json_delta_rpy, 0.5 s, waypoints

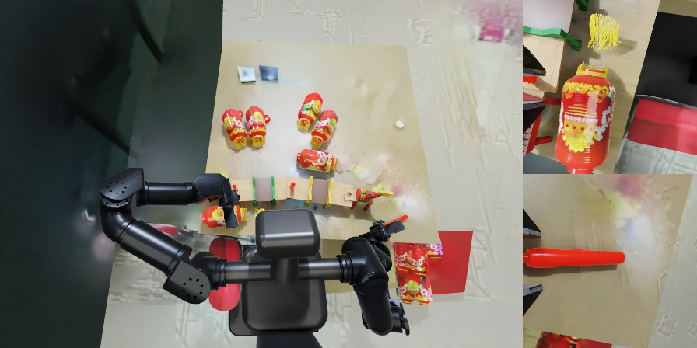R 159 -568 36, 26 -66 -71, -93 -37 0, 44. L 270 186 240, 0 0 -100, -18 98 0, 25. Camera 32 51 1326, 32 0 -95, -3 -100 -1

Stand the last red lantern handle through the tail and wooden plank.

{"right": {"position": {"x": 8.5, "y": -14.6, "z": -14.6}, "rotation": {"roll": 0.0, "pitch": -0.4, "yaw": 0.1}}, "left": {"position": {"x": 0.2, "y": -0.1, "z": 0.0}, "rotation": {"roll": 0.1, "pitch": 0.0, "yaw": 0.0}, "grip": 0.24}}
